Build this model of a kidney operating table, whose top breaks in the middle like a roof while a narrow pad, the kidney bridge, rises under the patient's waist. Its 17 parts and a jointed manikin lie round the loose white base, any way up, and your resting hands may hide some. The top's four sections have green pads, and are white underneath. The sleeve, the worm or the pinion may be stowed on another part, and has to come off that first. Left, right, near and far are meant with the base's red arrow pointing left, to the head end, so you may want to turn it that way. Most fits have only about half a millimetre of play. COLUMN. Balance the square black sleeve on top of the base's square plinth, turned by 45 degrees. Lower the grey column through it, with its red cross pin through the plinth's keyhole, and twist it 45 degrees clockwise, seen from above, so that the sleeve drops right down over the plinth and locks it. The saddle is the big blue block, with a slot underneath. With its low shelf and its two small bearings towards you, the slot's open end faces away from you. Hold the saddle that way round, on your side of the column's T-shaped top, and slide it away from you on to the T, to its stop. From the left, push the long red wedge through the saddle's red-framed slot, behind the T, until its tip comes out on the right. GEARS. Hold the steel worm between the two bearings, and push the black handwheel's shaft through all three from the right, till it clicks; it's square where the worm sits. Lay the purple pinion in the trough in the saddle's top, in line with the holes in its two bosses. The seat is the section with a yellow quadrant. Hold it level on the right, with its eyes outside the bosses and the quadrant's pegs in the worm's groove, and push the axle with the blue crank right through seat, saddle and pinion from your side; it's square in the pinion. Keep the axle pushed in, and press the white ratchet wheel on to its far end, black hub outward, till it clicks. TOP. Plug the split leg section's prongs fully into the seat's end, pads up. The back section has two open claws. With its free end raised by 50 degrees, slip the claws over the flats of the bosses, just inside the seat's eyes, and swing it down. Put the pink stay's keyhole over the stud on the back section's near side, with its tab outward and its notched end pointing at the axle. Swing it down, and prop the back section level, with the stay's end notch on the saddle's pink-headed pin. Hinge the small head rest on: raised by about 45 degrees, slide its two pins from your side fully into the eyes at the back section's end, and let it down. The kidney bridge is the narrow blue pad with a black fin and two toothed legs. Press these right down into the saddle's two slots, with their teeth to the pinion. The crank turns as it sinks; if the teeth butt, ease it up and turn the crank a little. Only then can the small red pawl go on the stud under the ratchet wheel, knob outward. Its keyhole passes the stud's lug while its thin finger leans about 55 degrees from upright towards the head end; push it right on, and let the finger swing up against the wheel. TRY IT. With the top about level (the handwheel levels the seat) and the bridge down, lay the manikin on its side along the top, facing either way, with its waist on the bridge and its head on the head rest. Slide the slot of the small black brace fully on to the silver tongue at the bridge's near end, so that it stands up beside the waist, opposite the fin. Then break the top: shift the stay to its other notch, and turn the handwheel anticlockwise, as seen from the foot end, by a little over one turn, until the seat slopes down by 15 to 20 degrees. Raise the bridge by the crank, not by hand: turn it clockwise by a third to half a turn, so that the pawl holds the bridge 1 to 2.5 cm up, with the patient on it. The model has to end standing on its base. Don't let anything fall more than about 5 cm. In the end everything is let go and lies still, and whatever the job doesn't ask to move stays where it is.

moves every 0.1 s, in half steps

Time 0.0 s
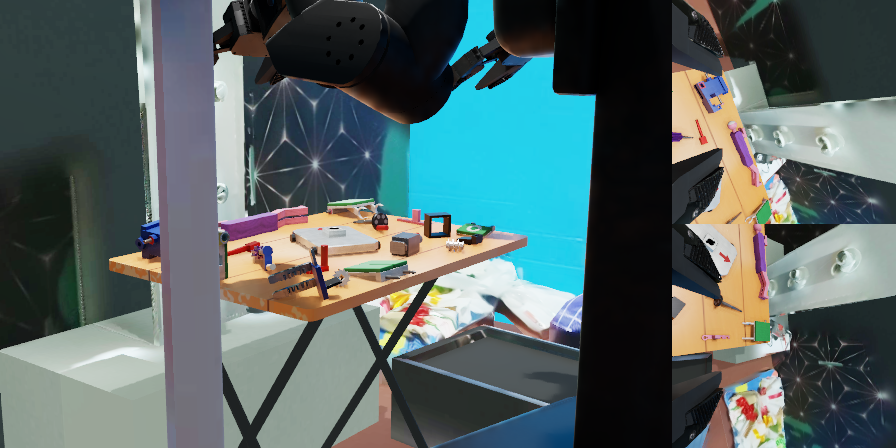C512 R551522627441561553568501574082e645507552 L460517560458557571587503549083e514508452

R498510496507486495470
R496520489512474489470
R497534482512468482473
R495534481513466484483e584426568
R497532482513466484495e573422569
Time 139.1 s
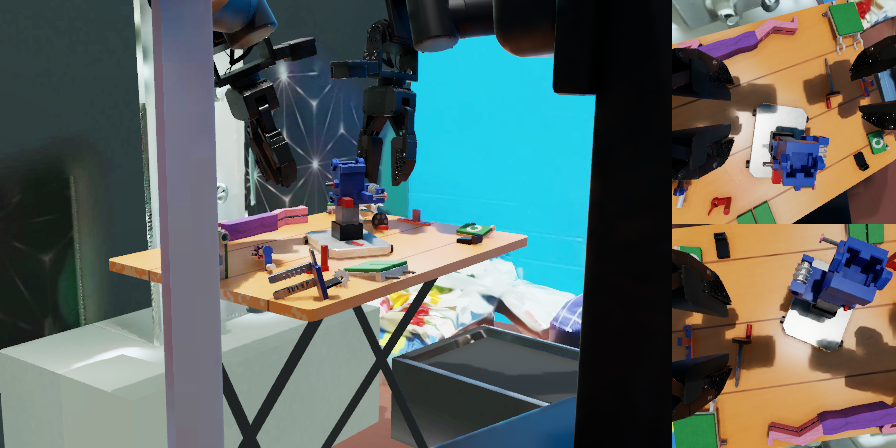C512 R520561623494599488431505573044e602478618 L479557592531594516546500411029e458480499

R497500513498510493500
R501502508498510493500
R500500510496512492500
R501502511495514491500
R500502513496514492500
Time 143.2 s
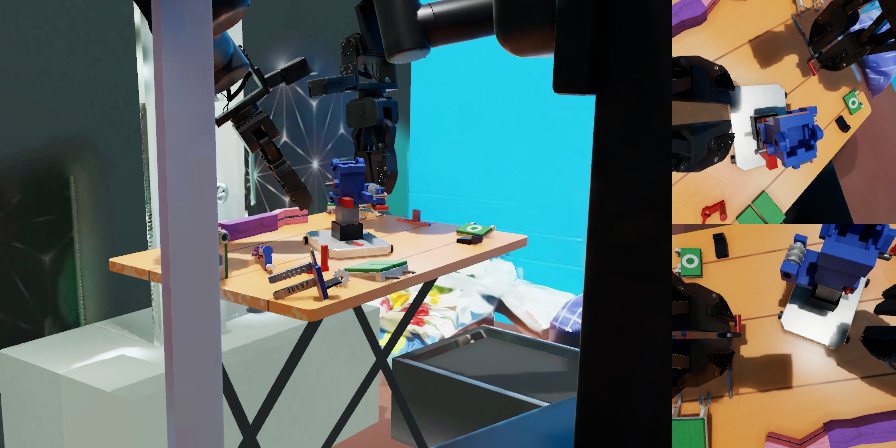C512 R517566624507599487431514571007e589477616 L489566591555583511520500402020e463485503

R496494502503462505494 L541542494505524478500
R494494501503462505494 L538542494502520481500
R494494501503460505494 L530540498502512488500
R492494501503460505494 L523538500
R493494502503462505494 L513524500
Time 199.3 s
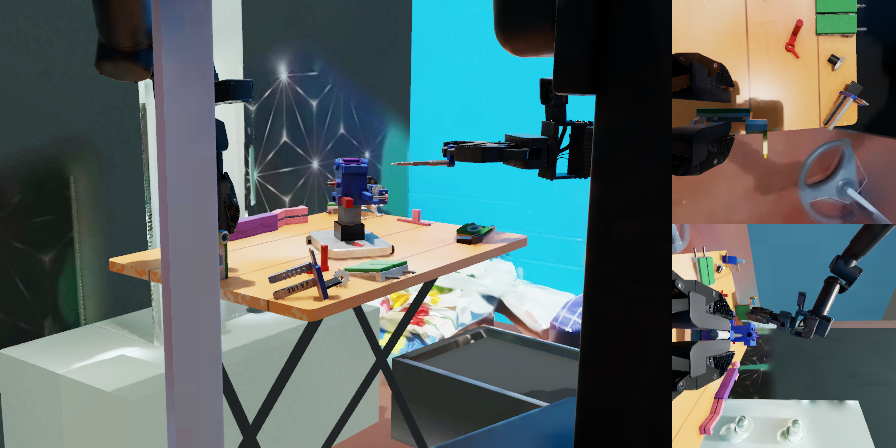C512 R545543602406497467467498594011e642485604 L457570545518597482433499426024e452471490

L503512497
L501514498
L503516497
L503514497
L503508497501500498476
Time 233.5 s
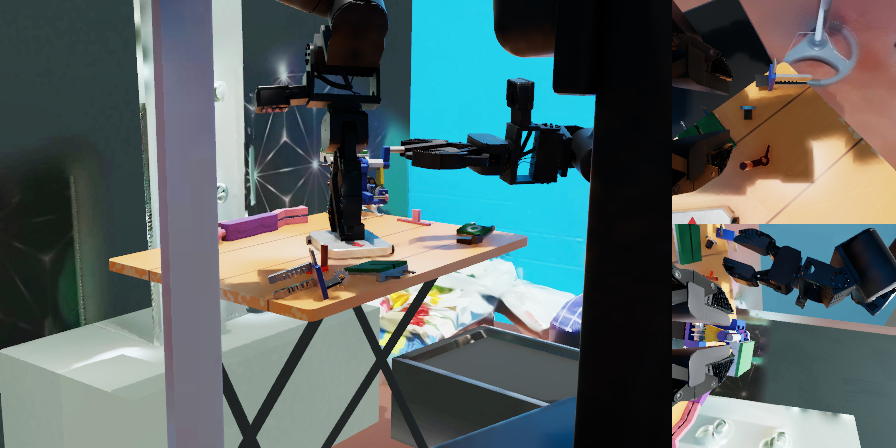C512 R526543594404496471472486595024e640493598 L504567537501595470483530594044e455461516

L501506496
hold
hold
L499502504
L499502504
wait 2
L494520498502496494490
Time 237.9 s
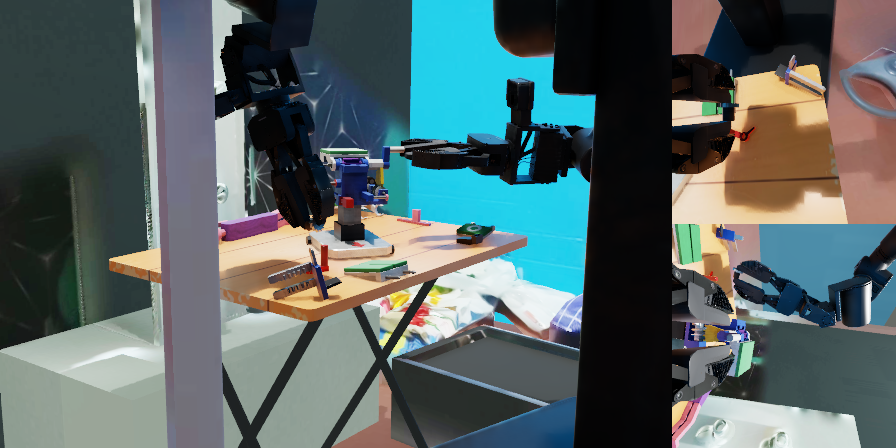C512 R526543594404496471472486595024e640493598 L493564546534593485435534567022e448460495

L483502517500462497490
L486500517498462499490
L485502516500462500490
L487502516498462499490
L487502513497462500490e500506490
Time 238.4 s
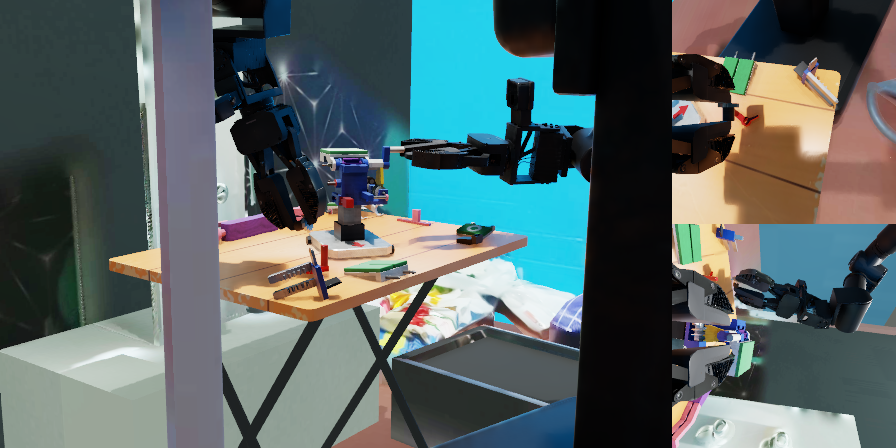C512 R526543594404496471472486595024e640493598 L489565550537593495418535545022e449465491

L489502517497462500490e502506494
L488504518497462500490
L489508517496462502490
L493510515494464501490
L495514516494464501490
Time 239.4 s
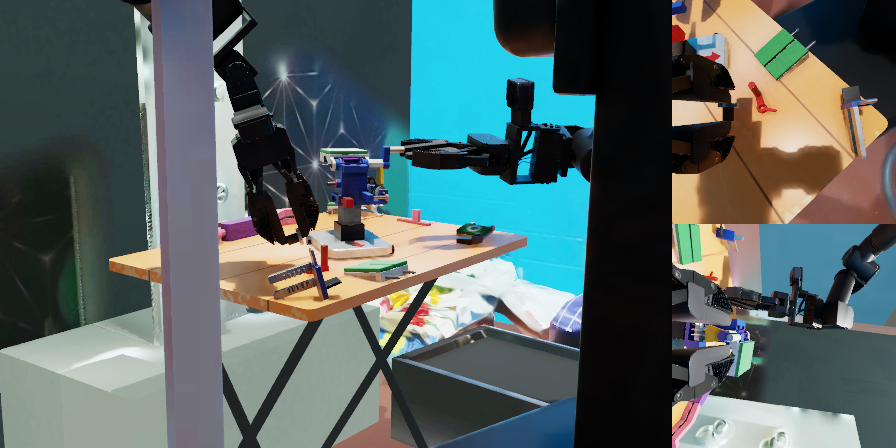C512 R526543594404496471472486595024e640493598 L485572558531595509406532486022e452472489

L499508507497490500490
L501508508497488500490
L502510510497488500490
L499512507497488500490
L501512508497488500490
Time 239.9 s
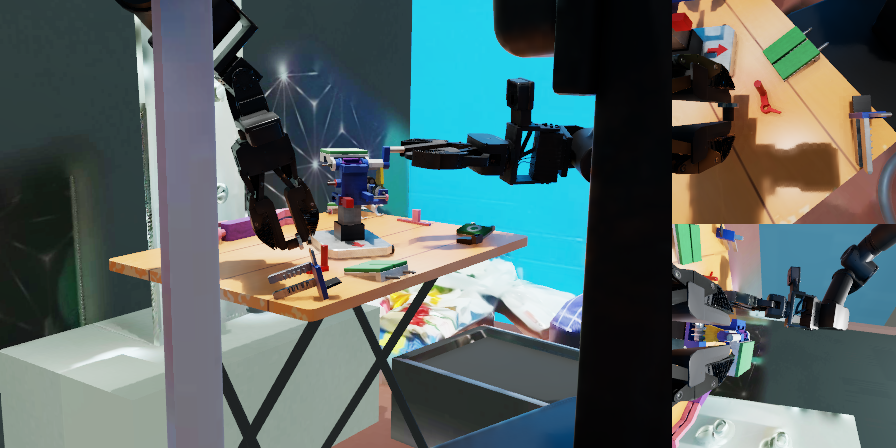C512 R526543594404496471472486595024e640493598 L485574560530595509408531477022e453474490

L501510506497488500490
L503506503498494499490
L503502500
hold
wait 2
L500506500504498501490
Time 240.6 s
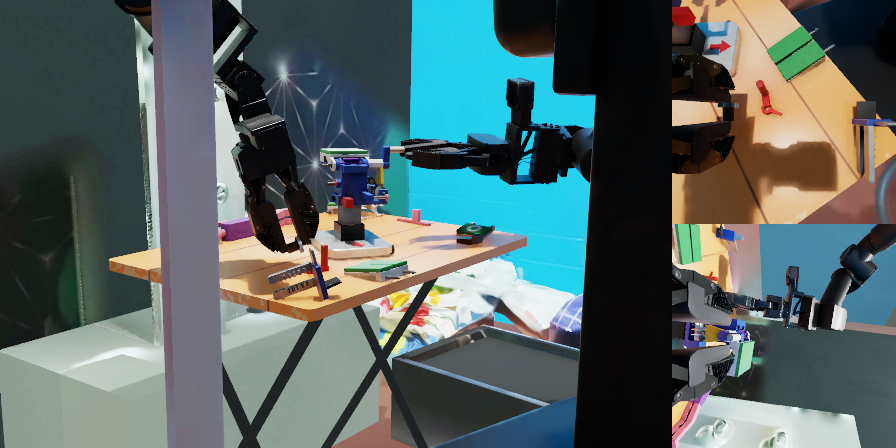C512 R526543594404496471472486595024e640493598 L485576561529595510409531472022e454475490

L500512500509496502490
L498516496509496502490
L500514497507496503490
L500508500506496502490
L500508500
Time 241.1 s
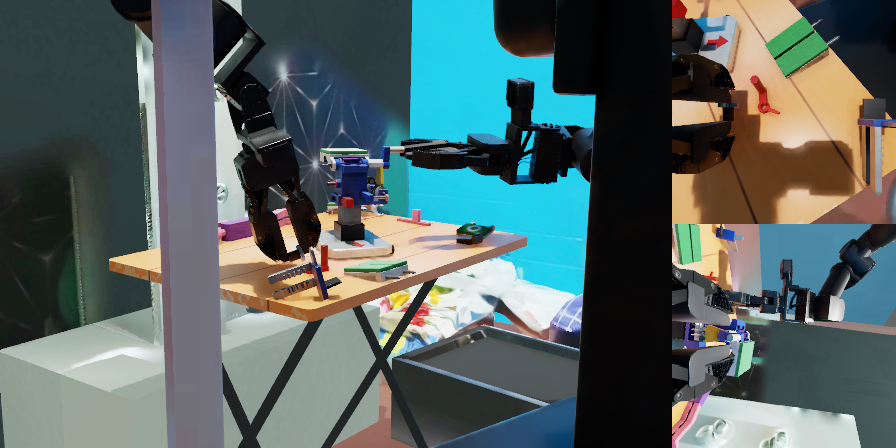C512 R526543594404496471472486595024e640493598 L485579560527595516409531471022e454476485

L497510500
L496508502
hold
hold
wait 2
L500500500502500501514
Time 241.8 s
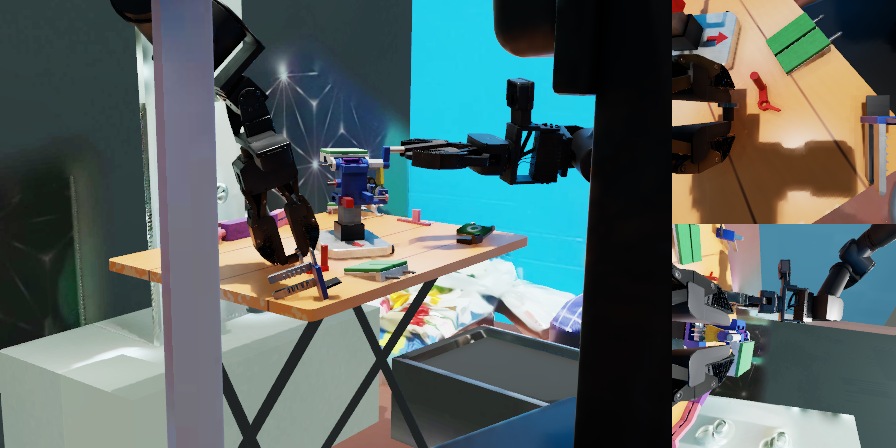C512 R526543594404496471472486595024e640493598 L485580560527595517409531471022e454476485

L500500500502500501513
L501500498500500500512
L498500499500500500506
hold
hold
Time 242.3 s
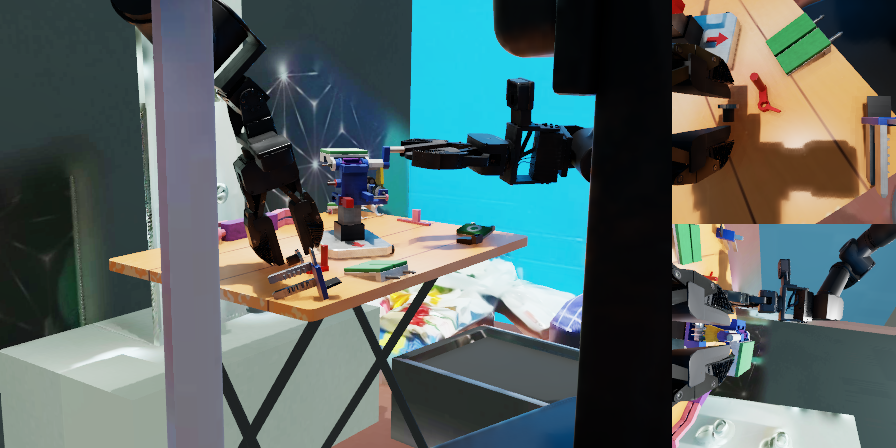C512 R526543594404496471472486595024e640493598 L485580560527595517409531471034e454477485

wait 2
L491474495
L485448490
L479440494499494502510
L481448498497488500510
L490472502490478497508
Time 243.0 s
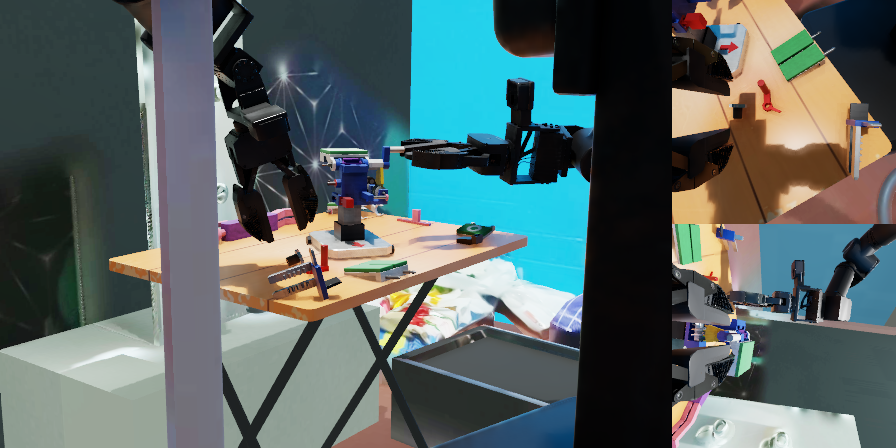C512 R526543594404496471472486595024e640493598 L482570558526595516412530464042e452472481

L492488507484470497500
L497496507483466499500
L499500504481466498500
L502502501483466496500
L500502503483468496500
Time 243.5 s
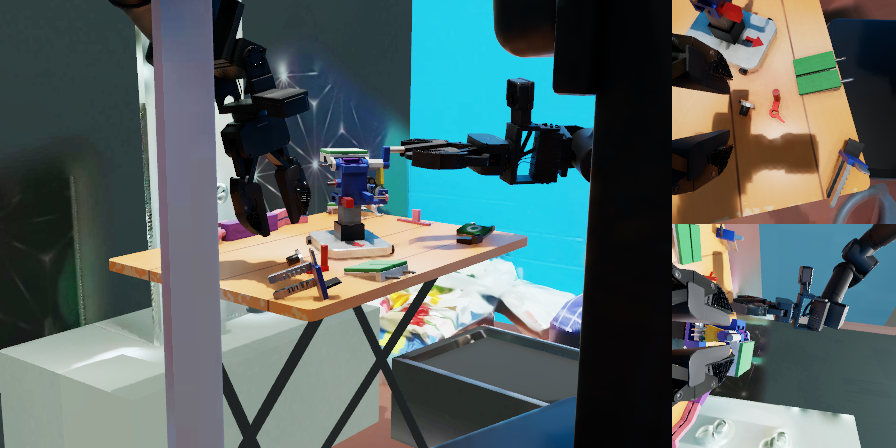C512 R526543594404496471472486595024e640493598 L480569559524597508427524435044e452473482

L500500500481468498500
L500500503481466498500
L502500501481466495500
L503500503483468496500
L499500504481466498500
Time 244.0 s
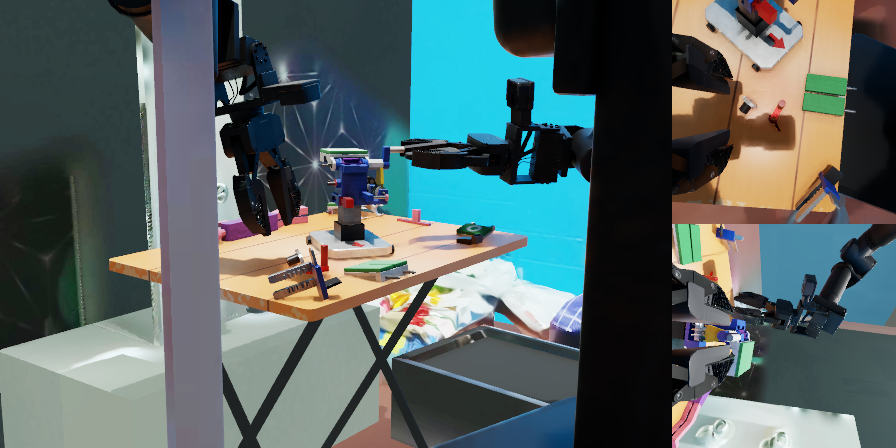C512 R526543594404496471472486595024e640493598 L479569559525597499451512414044e453475483

L502498504483466496500
L502496507483466496500
L502498504483468496500
L503498505483468496500e509518508
L499498504481466498500e512518507
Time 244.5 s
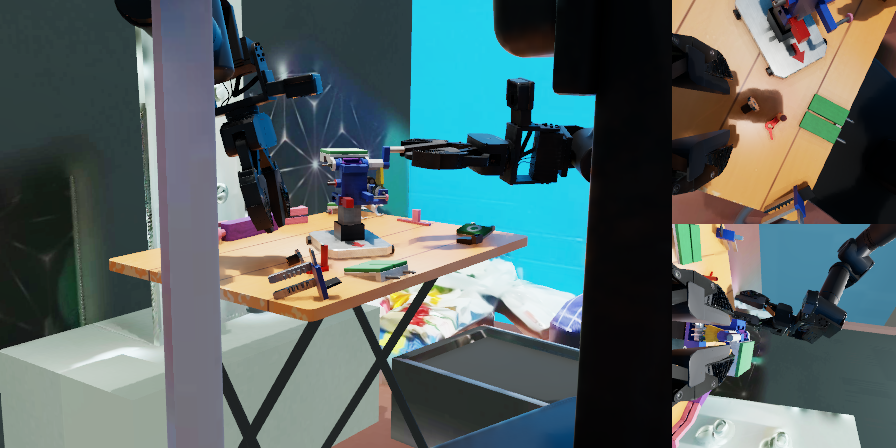C512 R526543594404496471472486595024e640493598 L478569560528596491480497402044e455478485

L501498506483466496500
L501498506483466496500
L499498504483466496500
L501496506483466496500
L502498504481466498500
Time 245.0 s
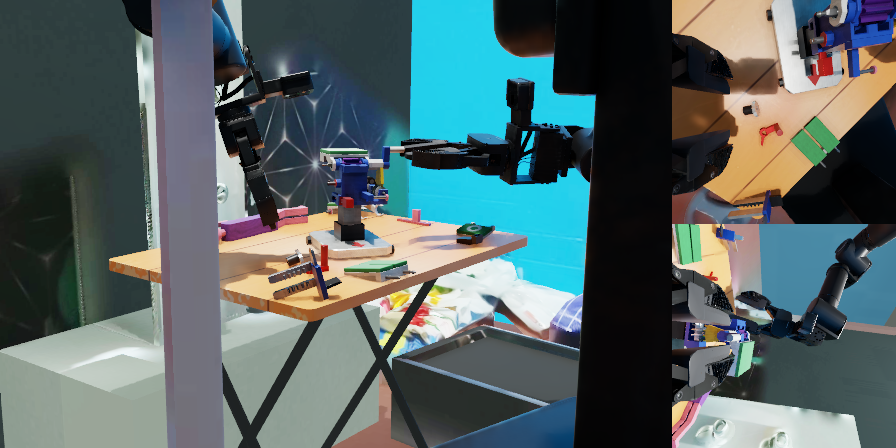C512 R526543594404496471472486595024e640493598 L478569560533593486507483402044e457481488

L502498504481466498500
L502498504490480497500
L502498504497494497500
hold
L504498501
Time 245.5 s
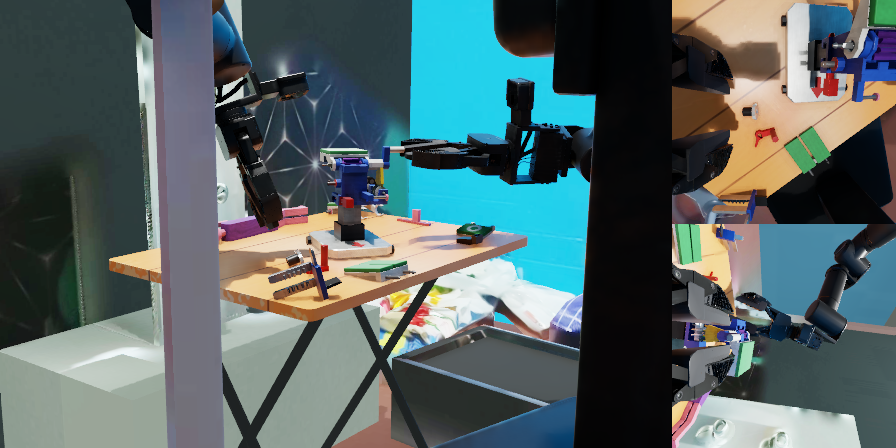C512 R526543594404496471472486595024e640493598 L478569561536592484521475406044e458482491

hold
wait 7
L511516499497500500482
L521530499494500498482
L518526497496502499486
L514524496496502499495
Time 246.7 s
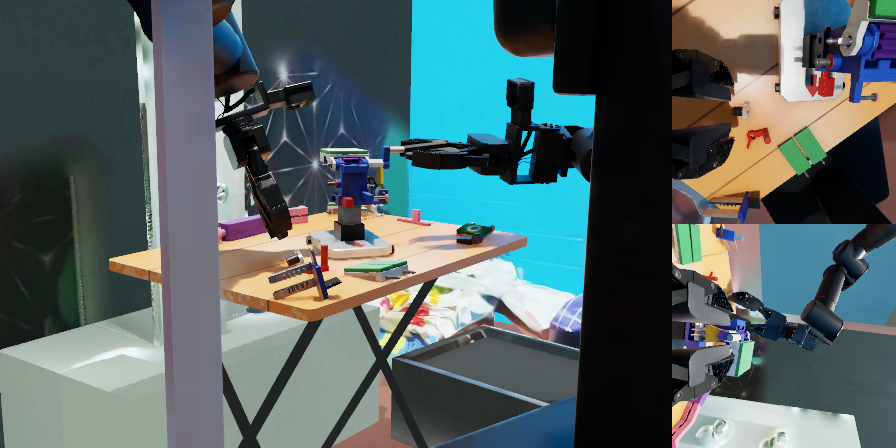C512 R526543594404496471472486595024e640493598 L481572561538591481521472406028e459484493

L513526497
L514526496496500499500
L511522493
L508518493
L505518494
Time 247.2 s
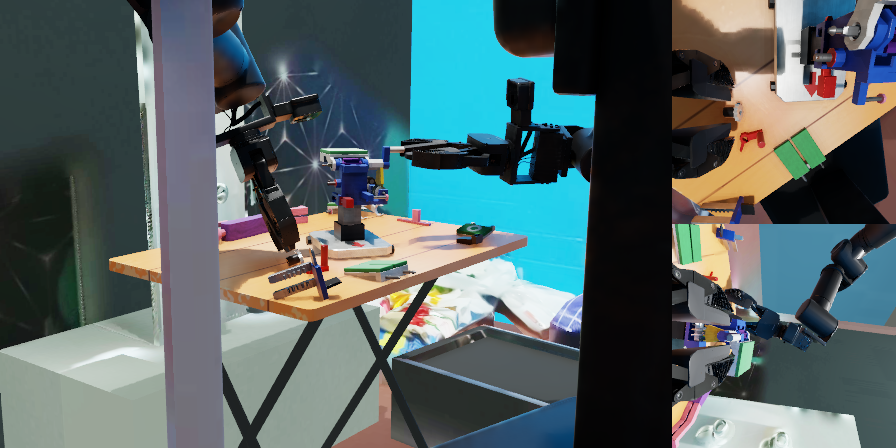C512 R526543594404496471472486595024e640493598 L484577560539590479521470407028e461486495

L504514495
L504512495
L504514495
L504516495
L504514495
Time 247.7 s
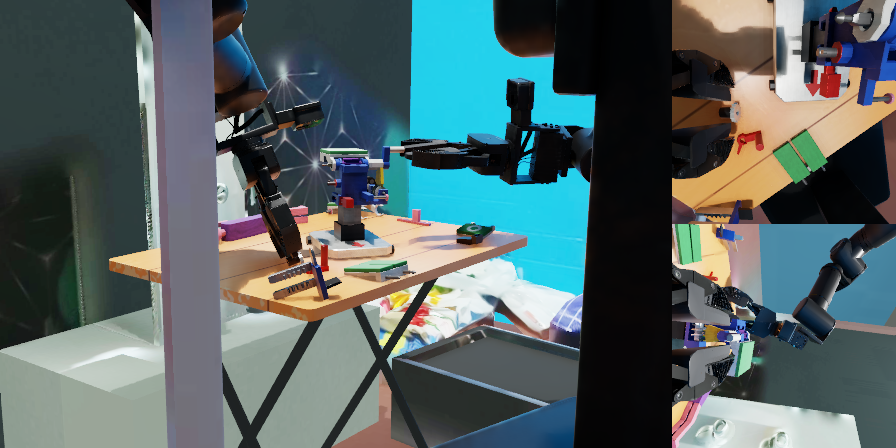C512 R526543594404496471472486595024e640493598 L485580560539590479521470407028e462487495

L503510497499502502472
L500506497499502502472
L500502497500502500481
L498502496500500500486
L498502496500500500486
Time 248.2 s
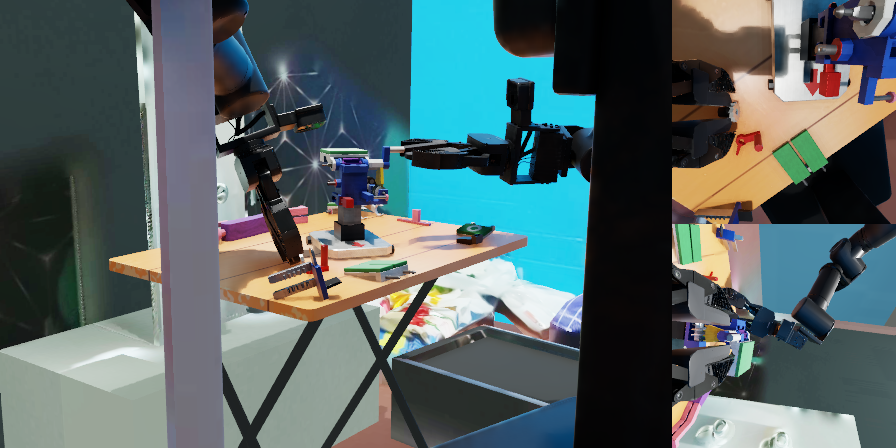C512 R526543594404496471472486595024e641491599 L485580560538590479520470407015e462487495

L500504497500500500486
L500504497
L500502497
hold
L500504497
L500504497
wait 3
R500496500506502487500 L500478497
R500492500511504470500 L500454497
R500478497514504467500 L498440512507500508490
R496472489512502469500 L496438527512500514490
R497480487505500484500 L500442538517500521490
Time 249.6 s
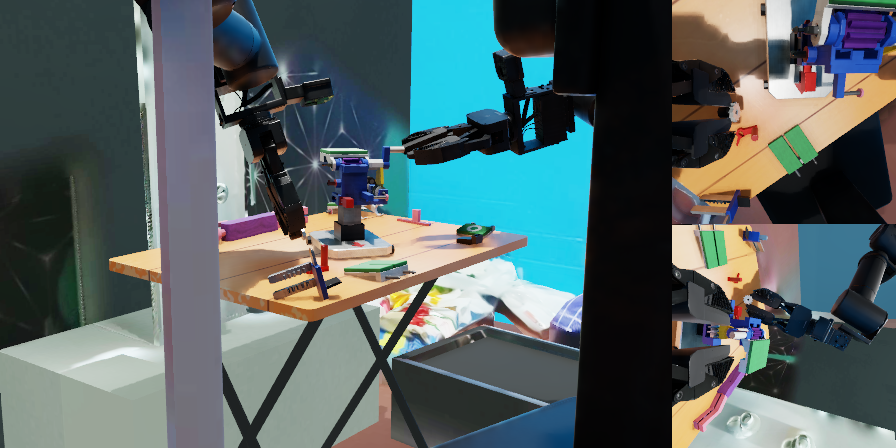C512 R527542594405522476472484595024e651476605 L486569562533593483523475406015e459484493

R495484491 L501442547521500525490
R498498496 L504444549524500527490
L502444548521500528490
L503450544518500525490
L507456539517502521490
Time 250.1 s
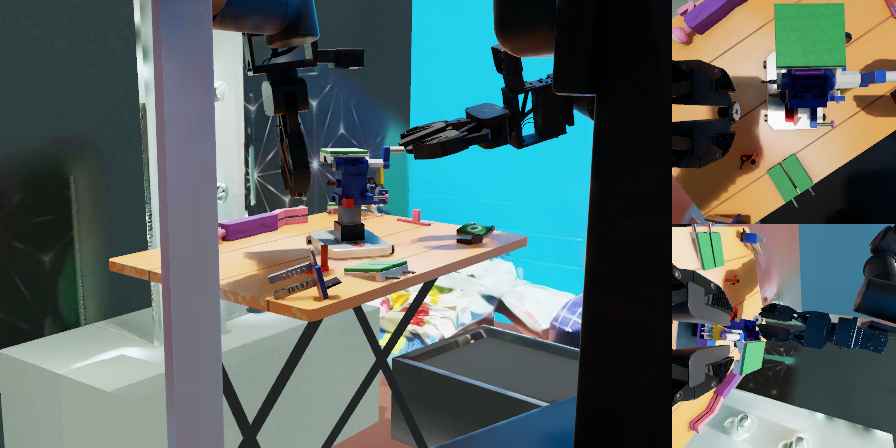C512 R527541594406522476472483594024e652475605 L486556574511599501527498404015e458481495

L507464529515502517490
L505480517508502509490
L502484514507500508490e494486513
L499482514507500511490e495486516
L502480517508502509490
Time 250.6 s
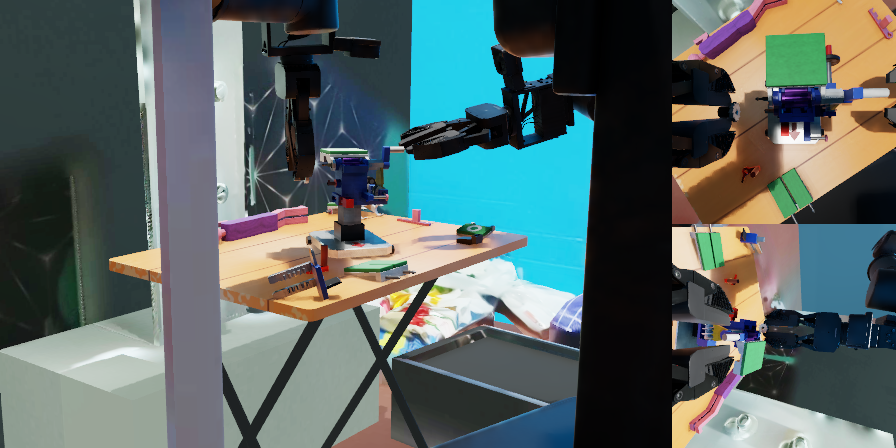C512 R527541594406522476472484595024e652475605 L486551578502600508527507404015e457479498

L503486513505502507490
L501488511503500505490
L501488511505500507490
L501488508505500507490
L502488507503500505490
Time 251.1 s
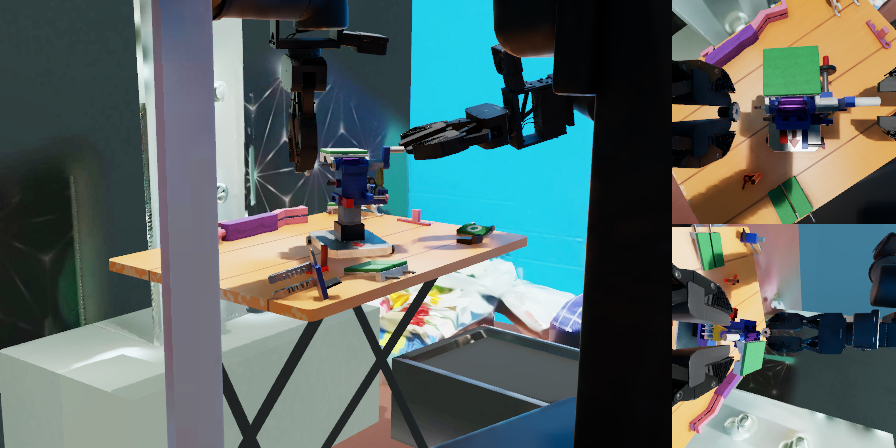C512 R527541594406522476472484595024e652475605 L487548581496599512527513404015e457479500

L501490508
L501494506
hold
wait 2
R489502501488500496500 L506500505493500499490
R477504500476498491500 L515500507484500497490
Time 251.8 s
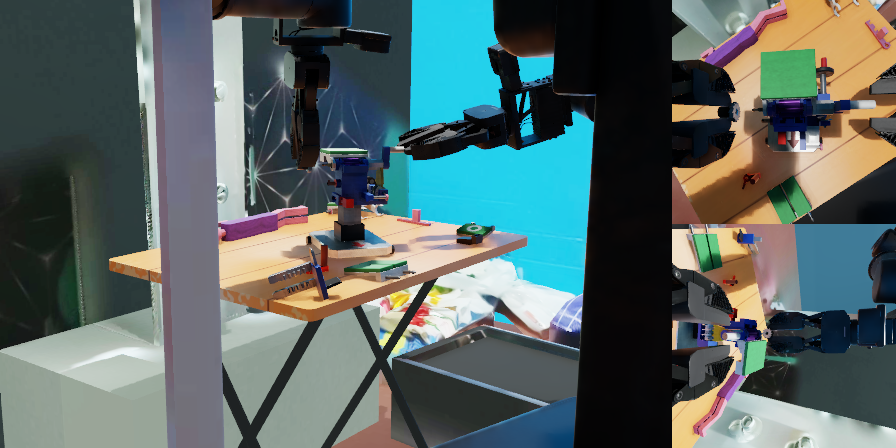C512 R525542594406523475472491595024e651475606 L488547582496600509526510404015e458478503

R473502496484496495500 L517500511483500496490
R477502497494498498500 L514500511485500496490
R483504499496500499500 L512502507490500497490e502478535
R492502501 L507500503e497476523
R494502501 L497498503
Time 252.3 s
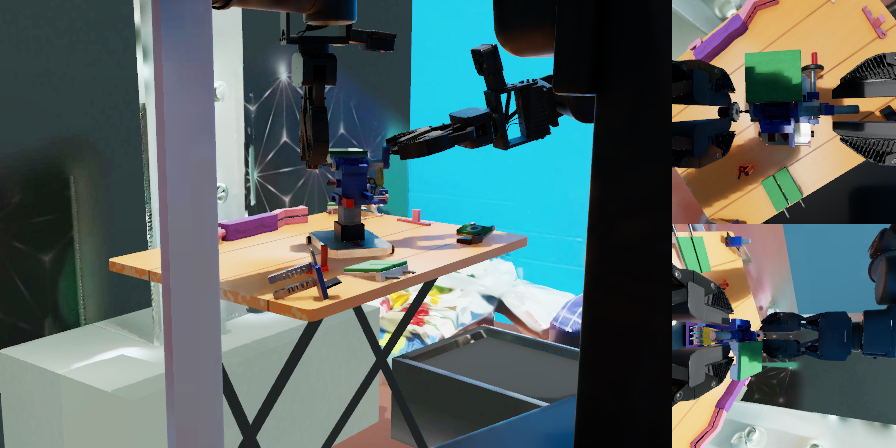C512 R521542593407523472471497596024e648478606 L491548583499600500527500404015e459475512

R492504501
R488504498
R488504498
R490502500 Le494484508
R494502501501500498476 Le494484508
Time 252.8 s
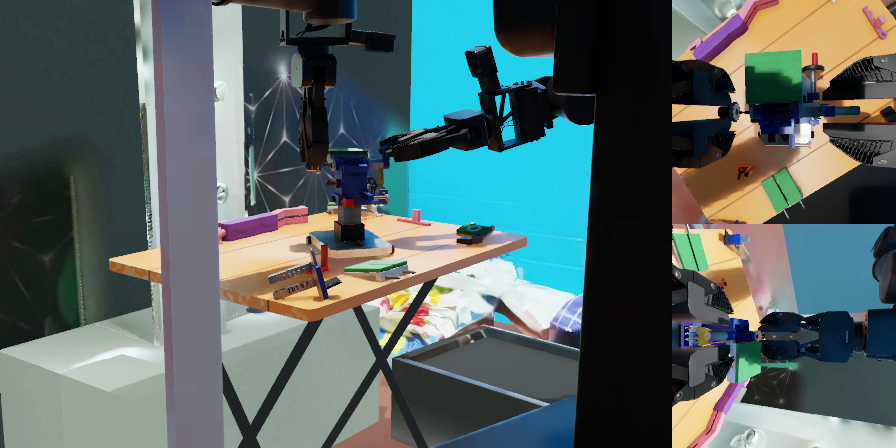C512 R518543592407523472471498596021e647479606 L491548583499600500527500404015e459473512

R497500503501500498476
R499498502500500500482
R500498503502500501490
R500498503502500501490
R499498502500500500490
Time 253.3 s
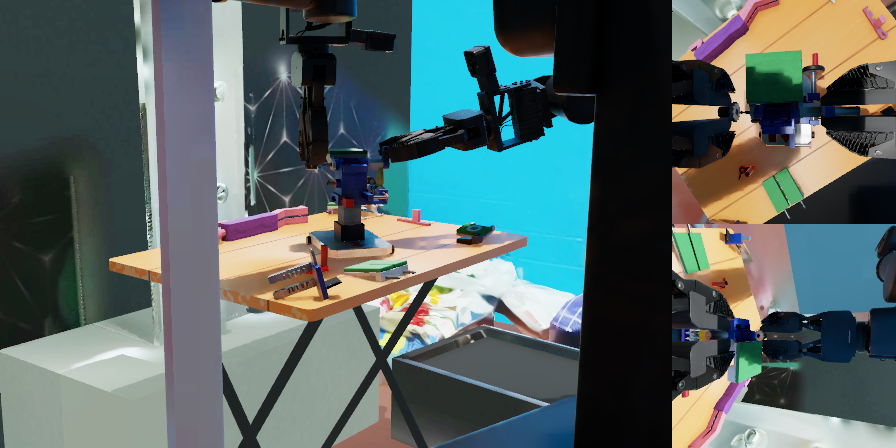C512 R518543592407523472471498596011e646479606 L491547583499600500527500404015e459472513

hold
hold
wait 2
L504500501
L509500502
L515500504
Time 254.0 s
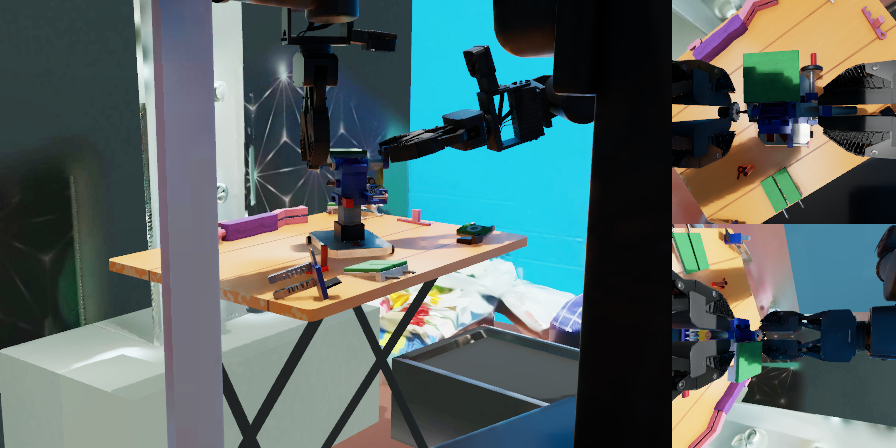C512 R518543592407524472471498596011e646479606 L492548583499600500527500404015e459472513

L515500504
L510500503
L509500505
L512500504e502490514
L507500503e500488513
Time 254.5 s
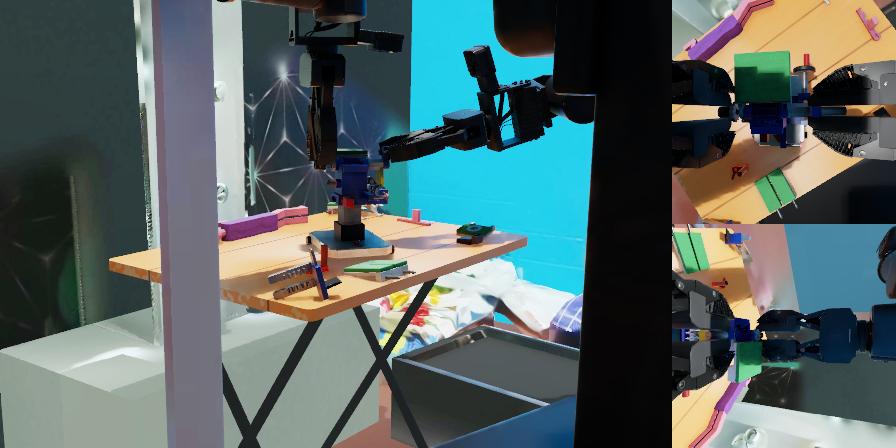C512 R518543592407524472471498596011e646479606 L494548584499600500527500404015e460472516

L506500502
L506500502
L506500502
L506500502
L506500502
L506500502
L506500502
L506500502
L512500502
L517500504
L519498505
